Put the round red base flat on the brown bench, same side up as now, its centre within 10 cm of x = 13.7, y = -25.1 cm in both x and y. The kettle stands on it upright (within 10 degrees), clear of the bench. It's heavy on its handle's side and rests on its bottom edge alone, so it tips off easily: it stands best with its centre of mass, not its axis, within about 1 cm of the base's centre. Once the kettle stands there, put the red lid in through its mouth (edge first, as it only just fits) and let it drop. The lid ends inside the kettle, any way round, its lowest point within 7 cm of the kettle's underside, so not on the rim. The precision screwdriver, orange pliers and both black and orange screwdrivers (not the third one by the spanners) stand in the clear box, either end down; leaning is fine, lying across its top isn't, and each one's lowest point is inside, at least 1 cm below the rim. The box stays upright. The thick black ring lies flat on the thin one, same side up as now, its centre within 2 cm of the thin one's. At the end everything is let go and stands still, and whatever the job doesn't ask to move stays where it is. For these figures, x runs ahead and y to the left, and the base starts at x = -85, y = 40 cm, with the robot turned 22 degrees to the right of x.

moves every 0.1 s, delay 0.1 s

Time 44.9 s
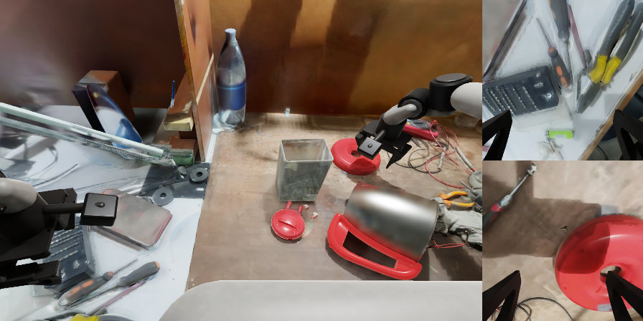C546 R597622369506600498433506574075e602535291 L429596290495600499526500403089e427508209

R493488490500491499500
R494490490500492498500
R495490490499492498500
R494490490499492499500
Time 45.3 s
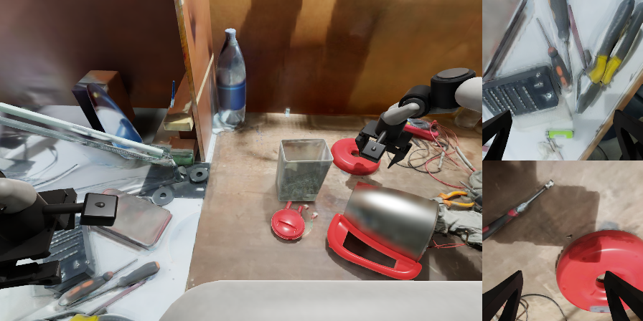C546 R595618365508600498426508566073e604531288 L429596290495600499526500403089e427508209

R495489490499491498500
R495490489499491498500
R496491490500492498500
R497491490500492497495
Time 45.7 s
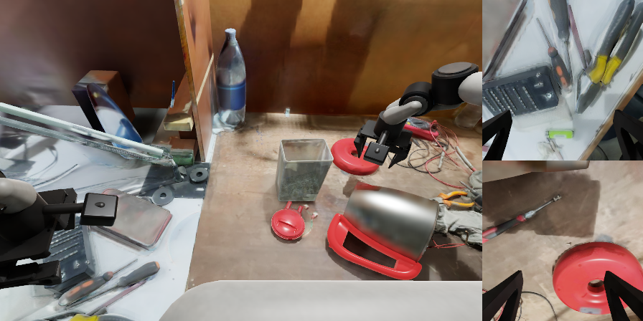C546 R592615361510599498419509558073e606528286 L429596290495600499526500403089e427508209

R497491489499491497495
R495490489499491498500
R495490489499491498500
R496491490499492497500
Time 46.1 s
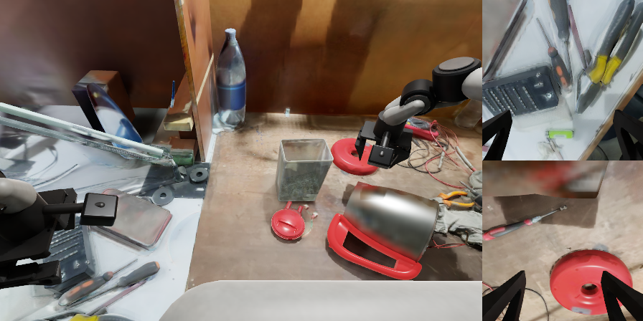C546 R589612357512599498413512548068e607525284 L429596290495600499526500403089e427508209

R496492490500492497500
R496492488499491497500
R496492488499490497500
R496491489499491497500
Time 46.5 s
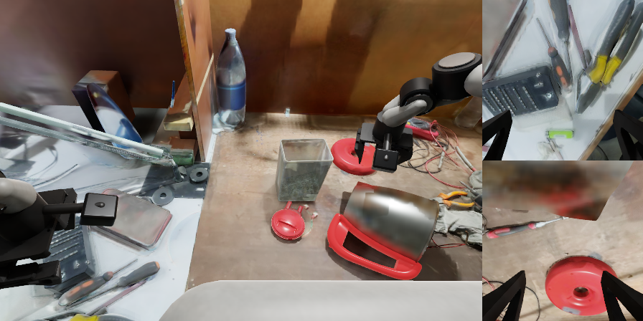C546 R587609353515599499409514538068e608522282 L429596290495600499526500403089e427508209

R496492490499492497500
R496492489499492497495
R496493488500491497495
R496492487499490497500
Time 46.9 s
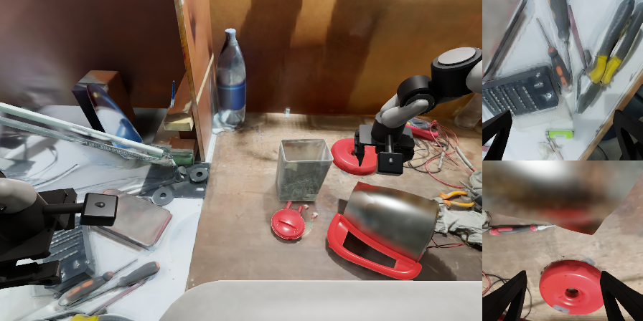C546 R584607349518598500406517528064e608520280 L429596290495600499526500403089e427508209

R496492488499491497500
R496493490500492497500
R496494489500492497500
R496495488499492497500
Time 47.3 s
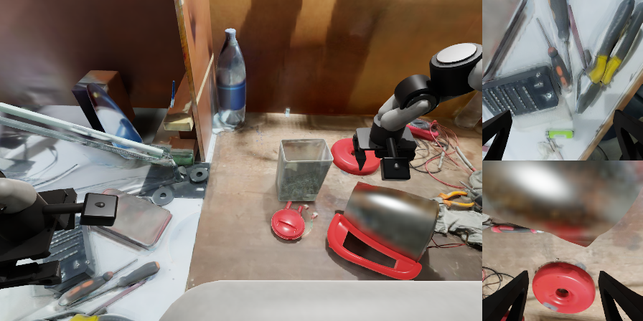C546 R581604345520598501403519517062e608518278 L429596290495600499526500403089e427508209

R495494487499491497500
R496494487499491497500
R496494488499492497500
R497495489499492496495
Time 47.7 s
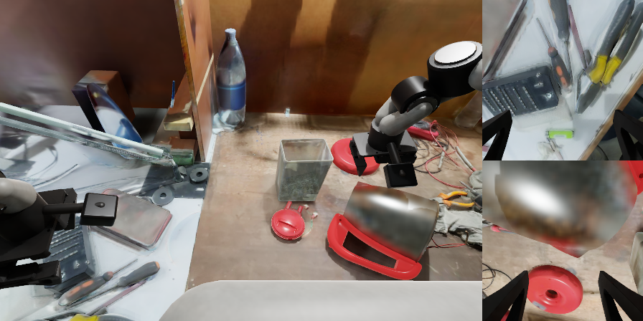C546 R578602340522598502403522506062e609516276 L429596290495600499526500403089e427508209

R496496487499490496495
R495496487500490497500
R495496487500491497500
R496497489499492498500
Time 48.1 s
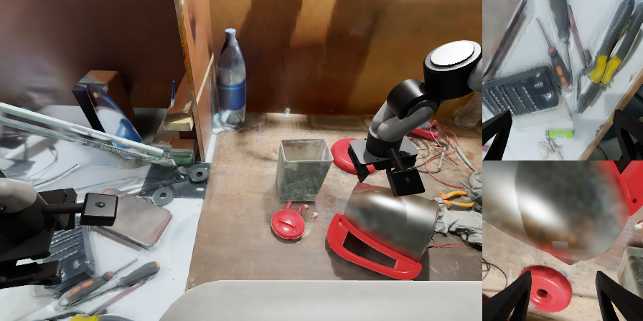C546 R576601335525597504403525495057e609514274 L429596290495600499526500403089e427508209

R496498489499492498500
R496499488500492497500
R494499486499491497500
R494499486499491497500
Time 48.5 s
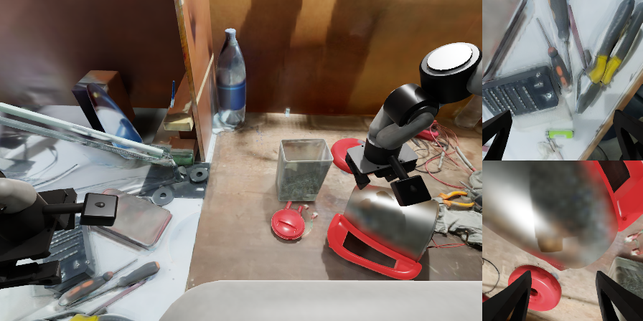C546 R573601330527596506405527484057e609513273 L429596290495600499526500403089e427508209

R496498488500492497500
R496499487500491497495
R497500488500491497495
R496502487499490497500
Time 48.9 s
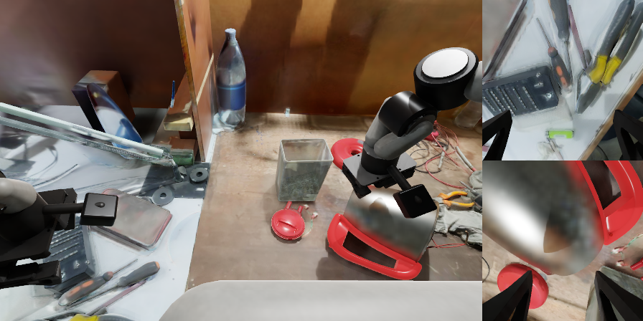C546 R570601325528596508408529474054e609513272 L429596290495600499526500403089e427508209

R495502486499490497500
R496501489499492498500
R496502489499493498500
R497503489500492497500
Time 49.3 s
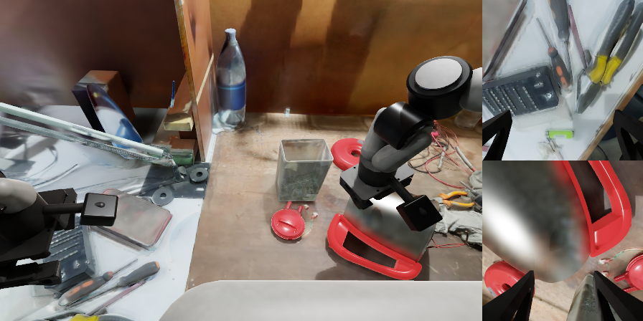C546 R568602321529595510412531463052e610513272 L429596290495600499526500403089e427508209

R495504486500491497500
R496504487500491497500
R497504488499492497500
R497505487499491497495
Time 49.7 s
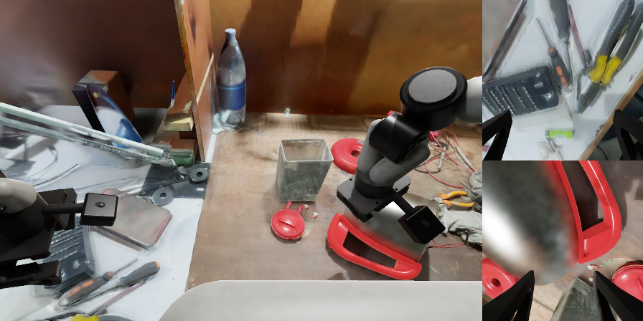C546 R566603316531594513417533454052e610513272 L429596290495600499526500403089e427508209

R497507488499490497495
R496508486499490497500
R496508486499491497500
R494506488499491498500
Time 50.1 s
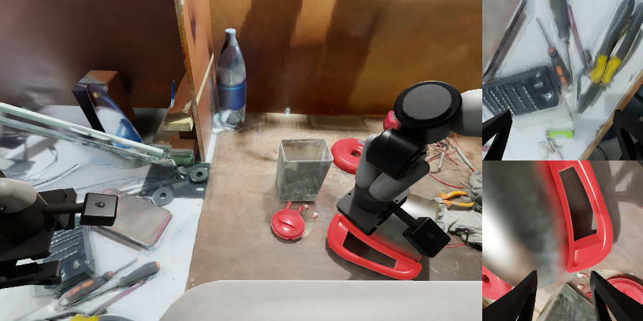C546 R565605312532593516424535445047e610514272 L429596290495600499526500403089e427508209

R495507490499492498500
R497508490499492498500
R496509489499491498500
R496507490499492498500
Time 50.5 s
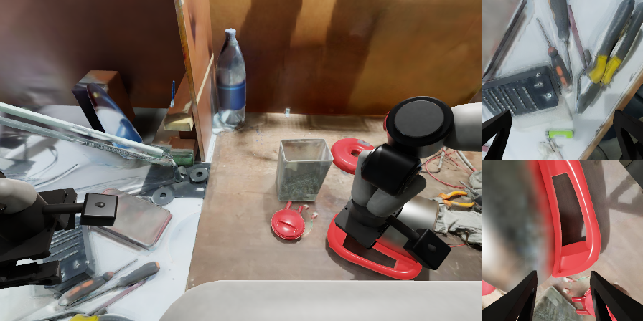C546 R563608308533593518431536438047e610516273 L429596290495600499526500403089e427508209

R496506491499493498500
R497506492500494498500
R498505493500494498500e496499503
R498505494499495499500e496498504
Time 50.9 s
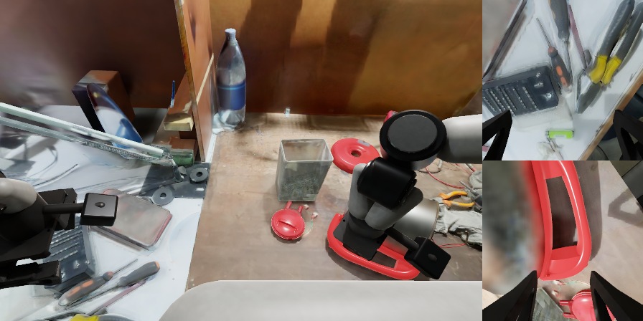C546 R562611304533592519437537432047e609517274 L429596290495600499526500403089e427508209

R497503498500495499500
R497503500501496499500
R498503498501496499500
R499504497500496499500
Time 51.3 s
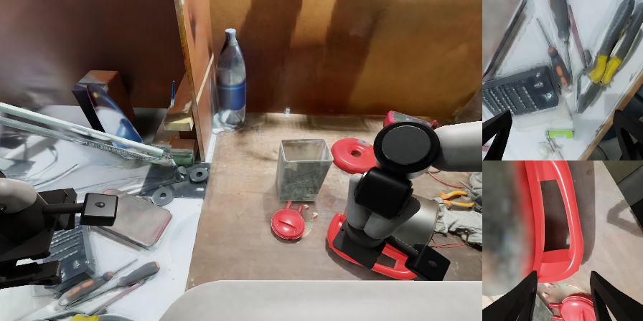C546 R561612303533592521441537429047e608517275 L429596290495600499526500403089e427508209

R498504497500496499500
R498504495499496499500
R499504495499496499500
R499504496500495499500
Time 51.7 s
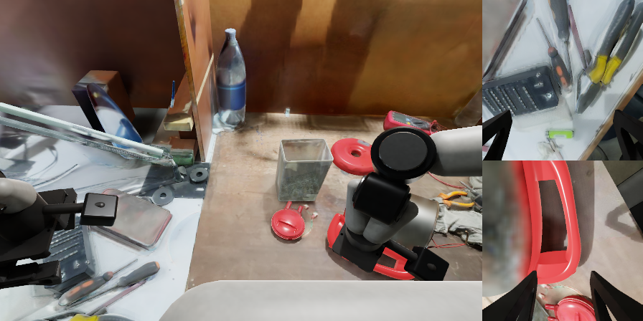C546 R561614302533592521443538427047e608518276 L429596290495600499526500403089e427508209

R498504496500495499500e496497503
R498504495500496499500e495496504
R497502499500497500500
R497502501501497500500
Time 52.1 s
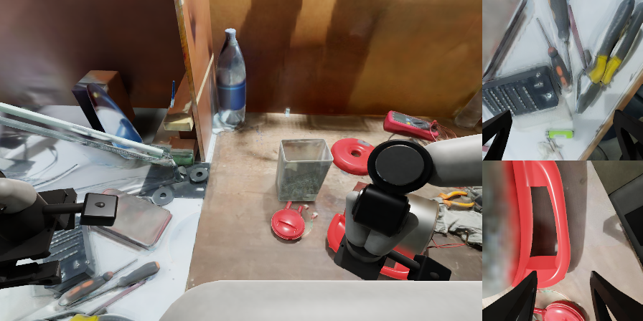C546 R561616299534592522448537423047e607518277 L429596290495600499526500403089e427508209

R498502499500497500500
hold
hold
hold
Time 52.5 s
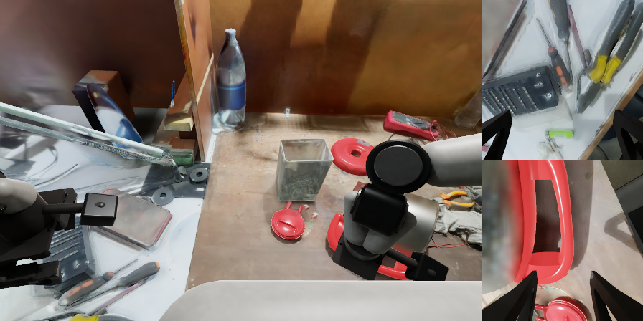C546 R560616300533591524449539423047e607518277 L429596290495600499526500403089e427508209

hold
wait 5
R501506501
R503512503
R503515502500501500500
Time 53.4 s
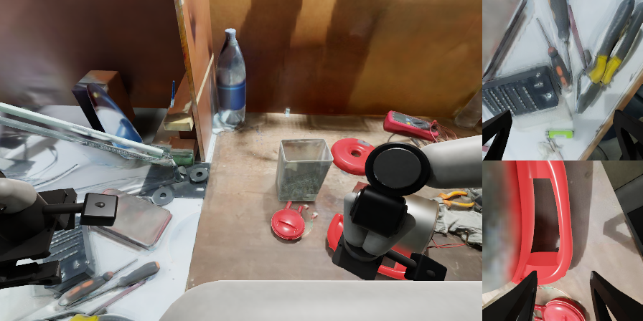C546 R560617300532592524450538422047e607519278 L429596290495600499526500403089e427508209

R505515504
R504515504500502500500
R504515505
R503514505
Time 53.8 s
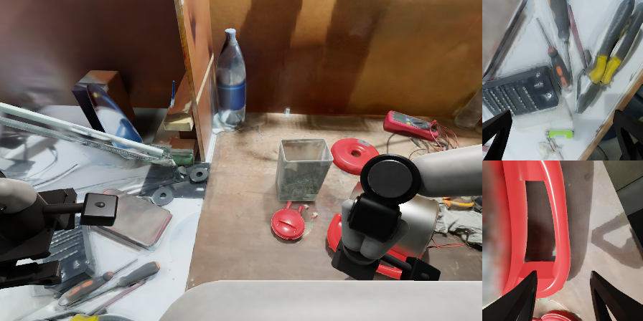C546 R562623301533591523450538422047e607523279 L429596290495600499526500403089e427508209

R502512505501502500500
R502511505
R502508505
R503507504
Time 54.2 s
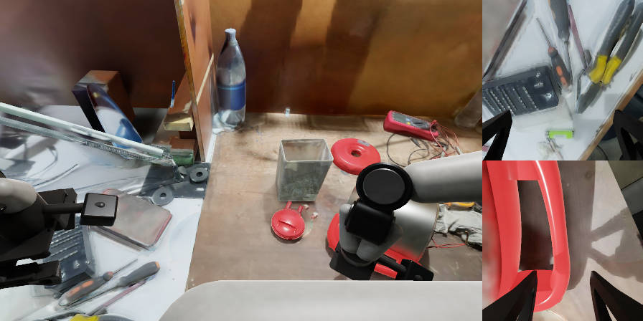C546 R563627301534591523450538422047e607526280 L429596290495600499526500403089e427508209

R503508504e498500502
R503508504e498501503
R503506505
R502505507
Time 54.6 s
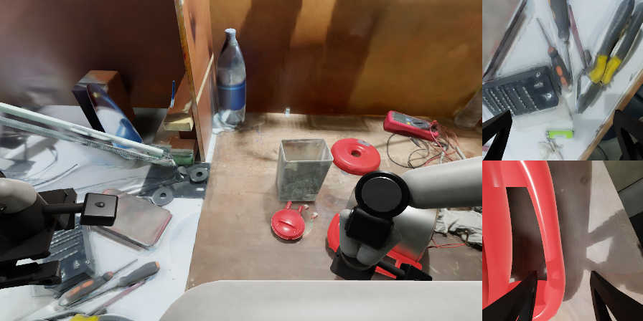C546 R564631301534592522450537422047e607527281 L429596290495600499526500403089e427508209

R502505506
R501504504
R501504504
R502505505
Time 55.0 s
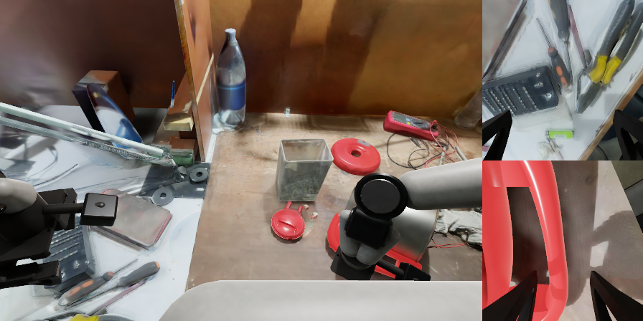C546 R565632302534591522450537422047e606528281 L429596290495600499526500403089e427508209

R502505505
R502505505
R501505505
R501505505
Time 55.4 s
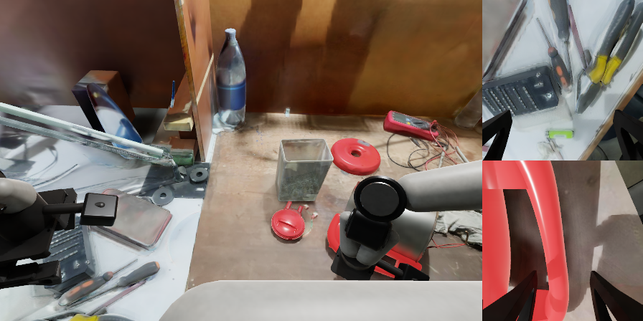C546 R566634302534591522450537422047e607529281 L429596290495600499526500403089e427508209

R501504505
R501503505
R501503505
R501504505
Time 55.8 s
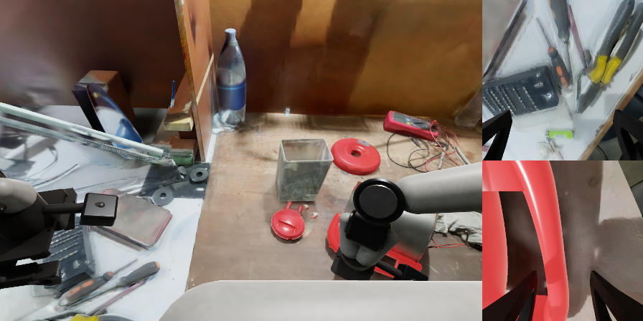C546 R566635302534591522450537422047e606530282 L429596290495600499526500403089e427508209

R501503505
R501502505501502500460
R501502505501502500460
R500500505502502501468
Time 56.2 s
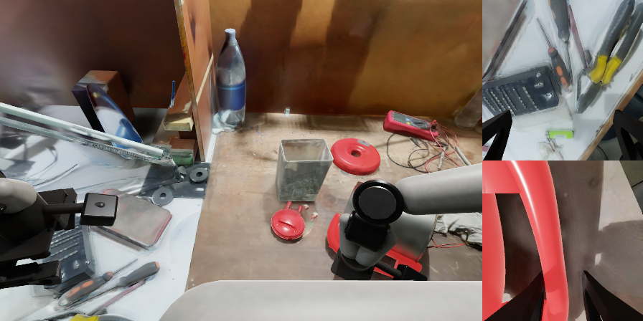C546 R567636303534591522450538422026e606531282 L429596290495600499526500403089e427508209

R498500503501501501483
R499500503501501501483
R499500503501501501483
R500500502
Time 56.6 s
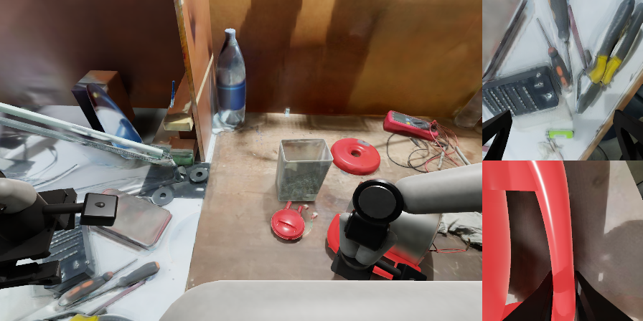C546 R567637303534591522449538423018e606531282 L429596290495600499526500403089e427508209

R500500503
R499500503
R499500503
R499500503
R499500503
R500500502
R500500502
R499500503
R499500503
R499500503
R500500503
R500500502
R499494503
R499488503
R499489502
R502486509
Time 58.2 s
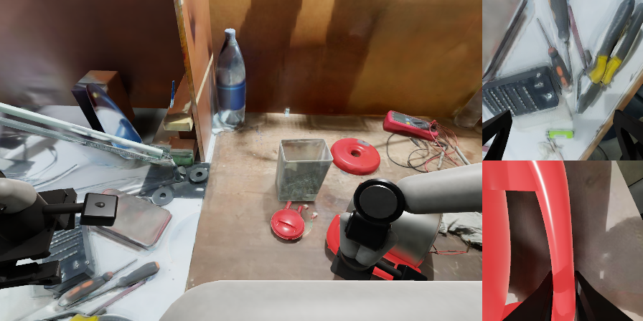C546 R566636302533592521449536422018e607530281 L429596290495600499526500403089e427508209

R506484513
R506481515
R505481516503501499490
R505482515
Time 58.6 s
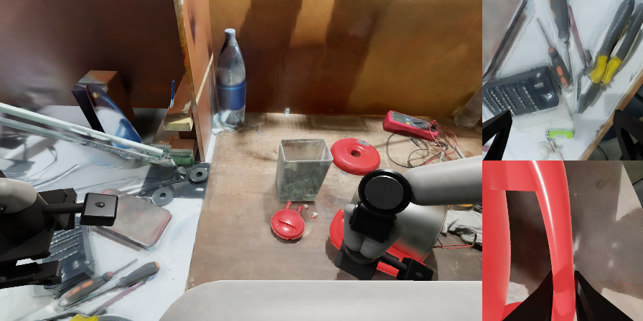C546 R567631304533592520449536422018e607527280 L429596290495600499526500403089e427508209

R504484514
R505486517
R506487519
R507488521
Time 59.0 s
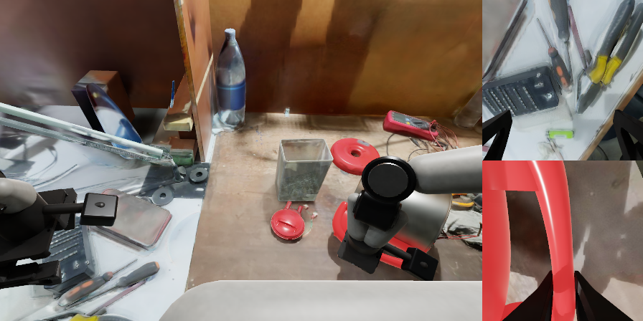C546 R568628306533592520448535422018e607524279 L429596290495600499526500403089e427508209

R509488524504501499490
R511489525504501499490
R511489524504501499490
R511488524504501499490
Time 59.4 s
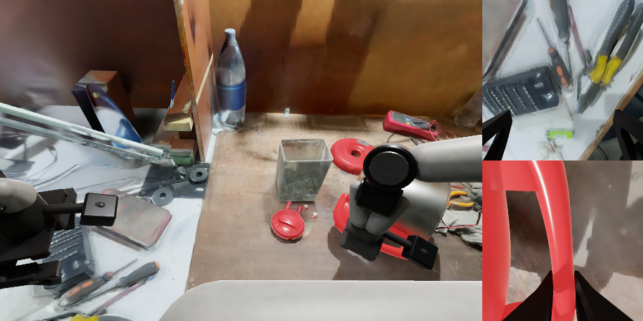C546 R569626311532593519448534422018e607523279 L429596290495600499526500403089e427508209

R510489521503500498490
R510488522504500499490
R508488523504501500490
R508487524505501500490
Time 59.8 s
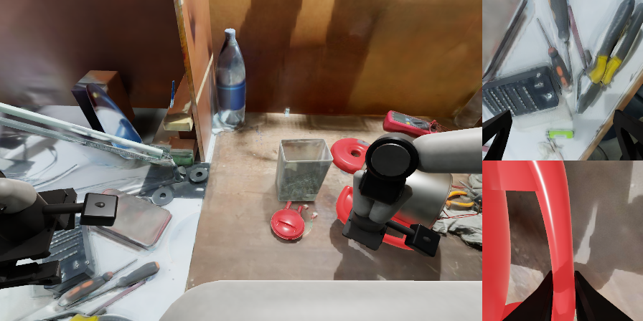C546 R571624316532593519448534422018e607523279 L429596290495600499526500403089e427508209

R510487524505501499490
R510487524504501499490
R510486525504501499490
R510486525505501499490
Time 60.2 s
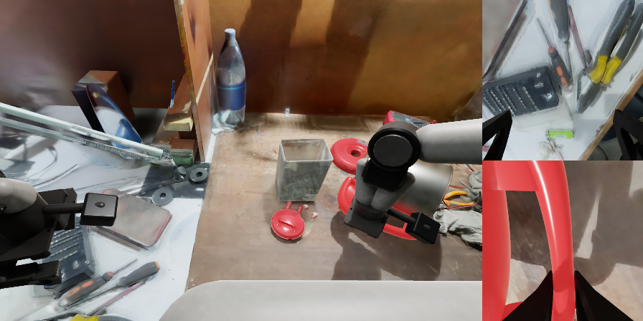C546 R573622321531593520447534422018e608522279 L429596290495600499526500403089e427508209

R507488520505501500490
R508488520507501502490
R508487522509502505490e505488487
R508485525511503507490e507487484
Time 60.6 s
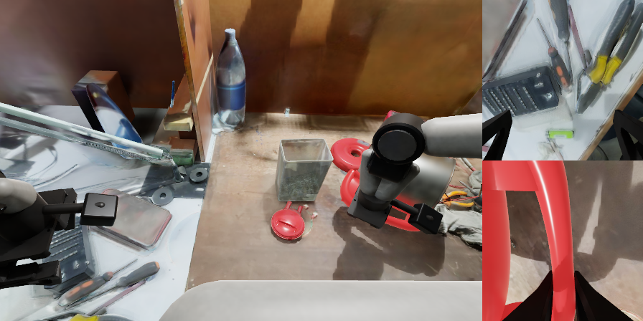C546 R576620325529593523446535424018e608521278 L429596290495600499526500403089e427508209

R506485522510502506490
R507485521511502506490
R505484523511502507490
R505484524511502507490
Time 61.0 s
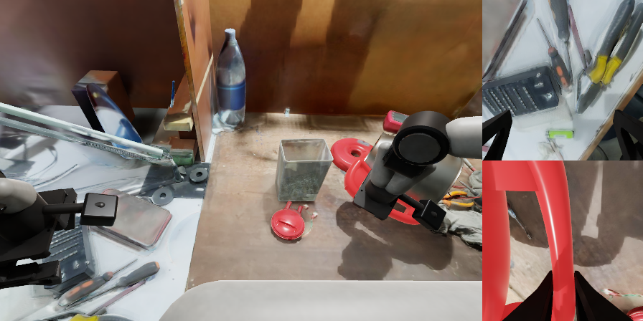C546 R577618330520593531440536429018e611518272 L429596290495600499526500403089e427508209

R505485522510502506490
R504484522511502506490
R503484521511502507490
R504483523511502508490
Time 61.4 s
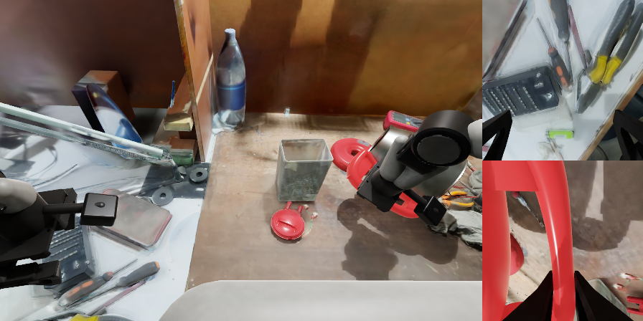C546 R578615335512591539435537434018e613517268 L429596290495600499526500403089e427508209

R505484521510502506490
R505484522510503506490
R505483522511503506490
R505482524512502507490
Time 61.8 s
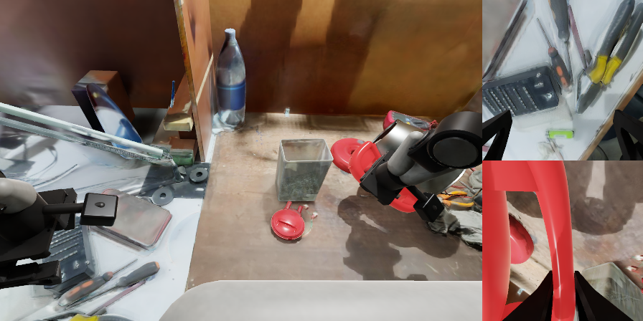C546 R578613340504588547429535439018e614516264 L429596290495600499526500403089e427508209

R506483522510502506490
R505483522510502506490
R505482523511503507490
R507481524512503507490e499493494
